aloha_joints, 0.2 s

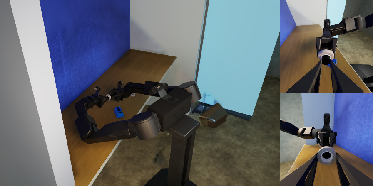R joints -59 18 55 -42 -31 71 -37, 655 -21 176, 1 97 24, 100 -1 1, 47. L joints 62 -21 -53 53 63 -67 -27, 654 16 183, 1 -95 -30, -100 -1 1, 22. Torso joints 102. Base. Camera -512 926 1230, 56 -61 -56, -74 -68 0
[1.083, -0.370, -0.920, 0.919, 1.103, -1.174, -0.475, 0.22, -1.027, 0.321, 0.964, -0.737, -0.539, 1.239, -0.653, 0.47, 0.102, 0.000, 0.000, 0.000]

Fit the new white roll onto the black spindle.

[1.080, -0.360, -0.908, 0.920, 1.061, -1.185, -0.430, 0.00, -1.029, 0.320, 0.965, -0.742, -0.540, 1.242, -0.653, 0.03, 0.102, 0.000, 0.000, 0.000]
